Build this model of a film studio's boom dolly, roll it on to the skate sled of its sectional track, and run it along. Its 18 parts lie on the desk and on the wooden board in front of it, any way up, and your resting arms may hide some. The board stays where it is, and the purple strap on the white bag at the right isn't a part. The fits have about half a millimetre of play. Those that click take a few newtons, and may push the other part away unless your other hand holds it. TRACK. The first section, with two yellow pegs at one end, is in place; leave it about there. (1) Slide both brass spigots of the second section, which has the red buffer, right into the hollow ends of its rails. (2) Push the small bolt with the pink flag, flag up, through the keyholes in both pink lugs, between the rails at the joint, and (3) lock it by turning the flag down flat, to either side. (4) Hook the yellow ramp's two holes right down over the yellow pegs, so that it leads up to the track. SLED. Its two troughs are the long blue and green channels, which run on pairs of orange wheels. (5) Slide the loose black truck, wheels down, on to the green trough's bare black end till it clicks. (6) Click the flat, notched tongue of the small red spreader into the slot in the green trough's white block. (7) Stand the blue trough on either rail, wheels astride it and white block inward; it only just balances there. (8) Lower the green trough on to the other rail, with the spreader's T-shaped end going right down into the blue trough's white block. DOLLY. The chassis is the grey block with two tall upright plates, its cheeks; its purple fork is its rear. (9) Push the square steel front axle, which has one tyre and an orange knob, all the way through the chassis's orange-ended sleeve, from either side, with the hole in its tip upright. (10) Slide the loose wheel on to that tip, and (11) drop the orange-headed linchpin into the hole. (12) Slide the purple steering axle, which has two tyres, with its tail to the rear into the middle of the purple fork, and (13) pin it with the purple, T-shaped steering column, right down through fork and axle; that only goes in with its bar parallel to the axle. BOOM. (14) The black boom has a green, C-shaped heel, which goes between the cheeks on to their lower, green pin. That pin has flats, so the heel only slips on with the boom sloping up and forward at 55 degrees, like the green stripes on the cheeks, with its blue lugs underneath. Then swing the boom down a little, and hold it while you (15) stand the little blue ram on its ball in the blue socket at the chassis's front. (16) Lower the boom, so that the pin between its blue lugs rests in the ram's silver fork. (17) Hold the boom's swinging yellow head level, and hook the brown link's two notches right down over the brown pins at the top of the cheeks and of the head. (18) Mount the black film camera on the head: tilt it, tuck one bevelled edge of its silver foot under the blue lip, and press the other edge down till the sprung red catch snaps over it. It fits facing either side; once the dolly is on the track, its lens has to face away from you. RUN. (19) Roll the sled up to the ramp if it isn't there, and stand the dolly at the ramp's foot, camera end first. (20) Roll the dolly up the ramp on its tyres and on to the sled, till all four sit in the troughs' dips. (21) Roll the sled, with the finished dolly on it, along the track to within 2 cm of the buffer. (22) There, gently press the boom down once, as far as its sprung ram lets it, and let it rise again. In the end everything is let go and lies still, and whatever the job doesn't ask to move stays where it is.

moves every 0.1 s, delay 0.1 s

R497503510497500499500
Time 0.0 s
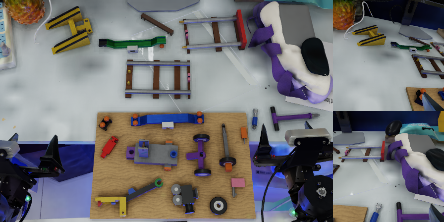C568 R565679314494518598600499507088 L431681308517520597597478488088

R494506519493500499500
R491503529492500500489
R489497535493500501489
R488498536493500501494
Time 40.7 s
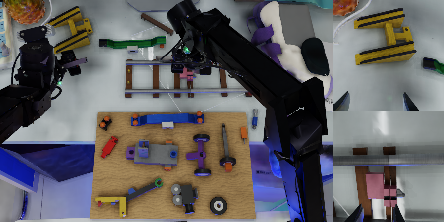C568 R515702358493597522600507500026 L434693364496564577597485517049

R495495507505500502500 L500508519492496502492
R495498506503499502500 L502509527491496503492
R496498505503499501500 L503511533490495503495
R496498505 L501509518492497503500
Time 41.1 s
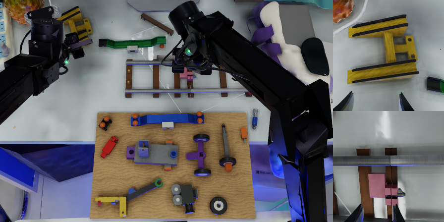C568 R515701358492596525600509500026 L435696376492570571597489522042

R496498505 L500509516492497503491
R497498504 L501508520492496503491
R498499502 L502510521492496503495
L501509514493497503500
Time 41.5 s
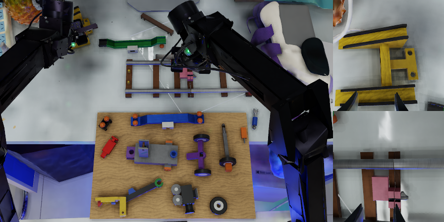C568 R514701359491596527600510501026 L436699385488576564596493527033

L500507511494497502500
L500505509495498502495
L499505506496498502495
L499504504496498502500
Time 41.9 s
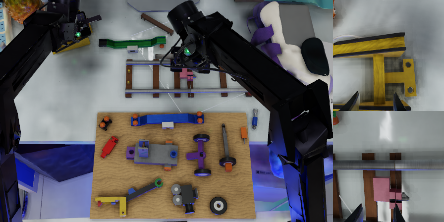C568 R514701360490596527600510501026 L437701390486580559596496529030

L499503504497498502500
L499503504497498502500
L499503504497498502500
L499502504497499502500
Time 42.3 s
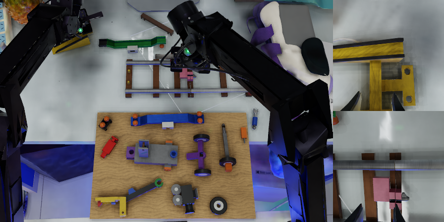C568 R514701360490596527600510501026 L437703393484581556595497530028

hold
L498500498
L498500498
L498500498
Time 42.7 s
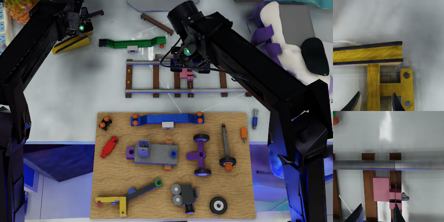C568 R514701360490596527600510501026 L437703394484582554595498531028

L498499498
L498499498
L499499498
hold
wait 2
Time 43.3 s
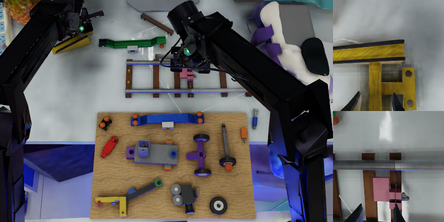C568 R514701360490596527600510501026 L437704394483583554595500531028

hold
L498503504
L496507507
L496507506
L497510505500499500500
L498508507
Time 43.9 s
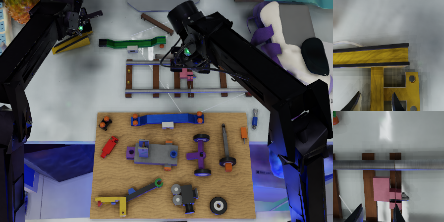C568 R514701360490596527600510501026 L436705395482583554595500532028

L498508507
L497508507
L498506506
L499506506
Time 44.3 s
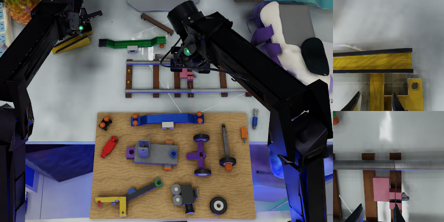C568 R514701360490596527600510501026 L435707397482582554595500533028

L499507506
L499505505501501499472
L499503503501501499472
L500502502500501499485
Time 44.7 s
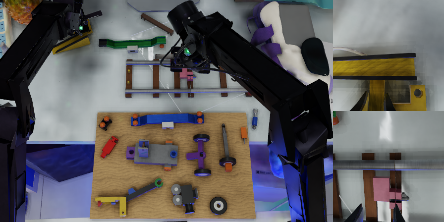C568 R514701360490596527600510501026 L435709398482582554595500533014

L501502501500501499487
L501502501500501499487
L501502501500501499487
L501502501
L501502501
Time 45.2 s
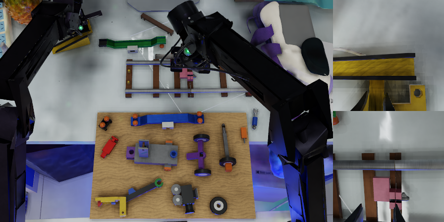C568 R514701360490596527600510501026 L435709398482582554595500532014

L501502501
hold
hold
hold
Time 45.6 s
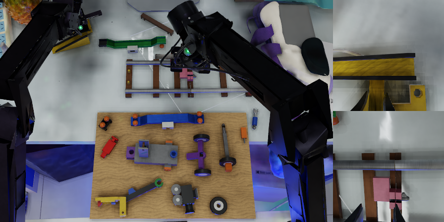C568 R514701360490596527600510501026 L435709398482582554595499532014

hold
R502498497501497502500 L500498500
R503496493502494503500 L500495500
R504491488504489505500 L502486498
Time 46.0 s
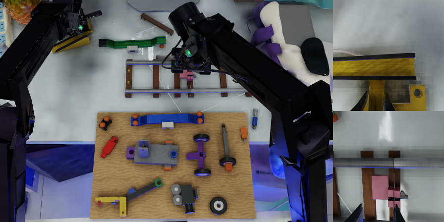C568 R514700358489595528599510503026 L435709398483582554595499531014

R504488485506485506500 L503476496
R504488485508484506500 L512476485502501499490
R503489488508485506500 L521478476504503497490
R501492491506488504500 L521480480505503497490
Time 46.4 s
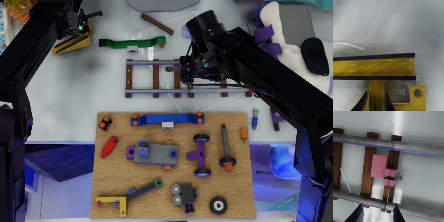C568 R518696352479592532597516519026 L437706394485583553595498530014

R501493492506489504500 L521483481505503498490
R501493490507489503500 L519486477504503499490
R502491489507488504500 L522486473504504499490
R501491490508488504500 L524487472504506499490
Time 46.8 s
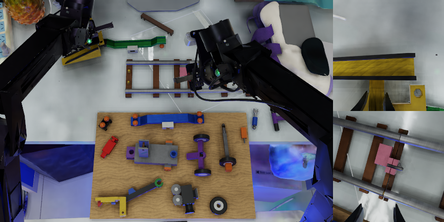C568 R519694348471589536593517533026 L446704385491582556597494524014

R502492490508488504500 L523489472504506500490
R502492489508488503500 L522490472503506501490
R502491489508488503500 L522494472503507503490
R501491489509488503500 L521496472502508504490
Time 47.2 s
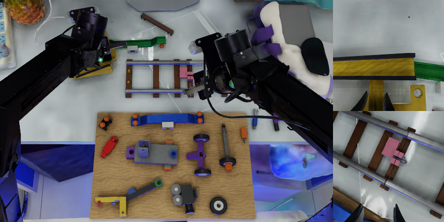C568 R522690343462584539587517547026 L456704373497582557599493515014

R501492490509488503500 L519498475502507505490
R499495494506492502500 L510495485502504504490
R500493492507491502500 L508495488503503504490
R501492489509489502500 L507496488503503504490
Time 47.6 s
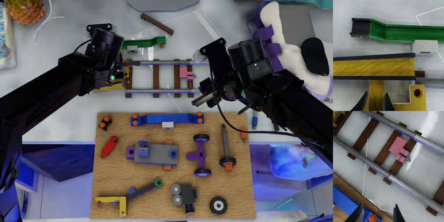C568 R523688340456579543581514558026 L464706364501582557600496505014

R502492490509489502500 L507496489502504504490
R501492491509490502500 L503494496502502503490
R500493491508491501500 L500491501503500501490
R499494492507491501500 L500491501
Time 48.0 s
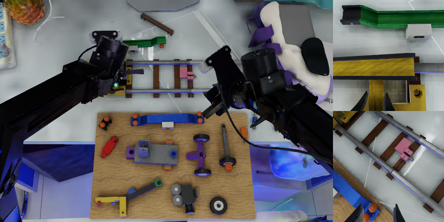C568 R525685336450574546574508567026 L466707361500582557600499501014

R500495494506492501500 L500492501
R499496495505494502500 L500492501
R499496495505494502500 L500492501
R499496495505494501500 L500493501
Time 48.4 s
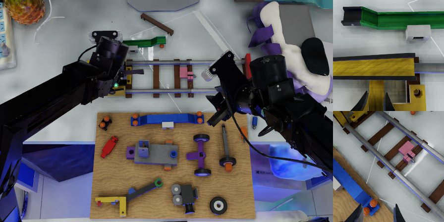C568 R526683333446570547568503573026 L466706361500582558600499501014

R500495494505494501500 L500496501
R498497496504496501500 L500498501
R497499499502497501500
R497500500
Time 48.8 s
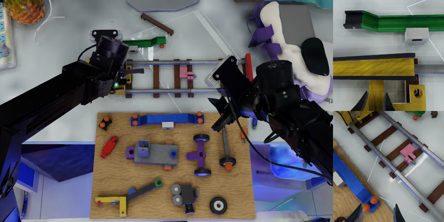C568 R527682331444567549565499576026 L466705361500581559600499501014

R497500500
R497500500
R497500500
R498500500
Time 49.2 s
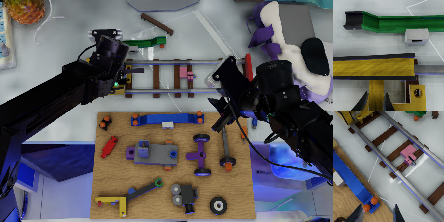C568 R527682331444567548565499576026 L466705361500581559600499501014

hold
hold
hold
hold
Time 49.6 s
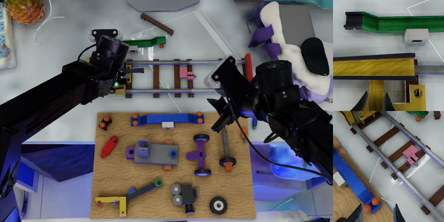C568 R526682331443567548564500577026 L466705361500581559600499501014

L500501500
L500503500499500500490
L500505500498501500490
L500507499497501500490
L500510499497501500490
L501512499
L501512499
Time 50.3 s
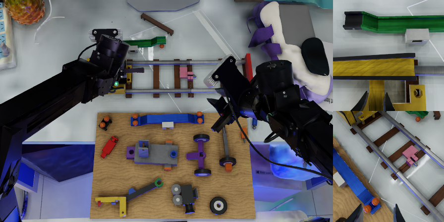C568 R526682331443567548564500577026 L466706361500582558600500501014

L500512499
L500510499
L500510499
L500508499
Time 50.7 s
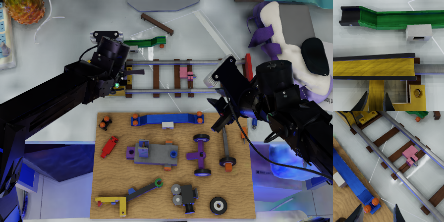C568 R526682331443567548564500577026 L466707361500582557600500501014

L500508499
L500507500
L500506500
L500505499
